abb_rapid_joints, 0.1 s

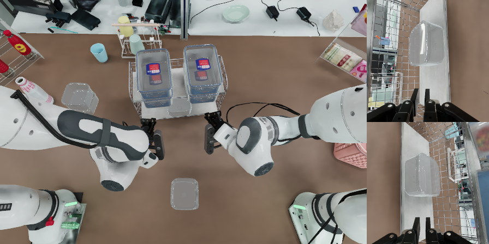R joints 16 10 38 -145 -138 141 76, 375 -100 126, 75 41 -51, 54 5 84, 13. L joints -1 12 -60 -151 119 127 -72, 348 141 122, 83 -21 -52, -54 -8 -84, 13. Camera 1 4 909, 40 1 -91, 1 -100 0
T_ROB_R: MoveAbsJ [16.0,10.1,37.7,-144.6,-138.1,141.0,76.2], vmax, fine, tool0;
T_ROB_R: g_MoveTo 12.8;
T_ROB_L: MoveAbsJ [-0.7,12.1,-60.4,-151.1,119.3,126.5,-71.5], vmax, fine, tool0;
T_ROB_L: g_MoveTo 13.4;

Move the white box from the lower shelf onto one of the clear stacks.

T_ROB_R: MoveAbsJ [15.7,11.8,37.2,-145.0,-141.9,138.9,78.1], vmax, fine, tool0;
T_ROB_R: g_MoveTo 12.4;
T_ROB_L: MoveAbsJ [-0.9,14.4,-58.8,-151.1,124.5,125.1,-73.0], vmax, fine, tool0;
T_ROB_L: g_MoveTo 13.1;
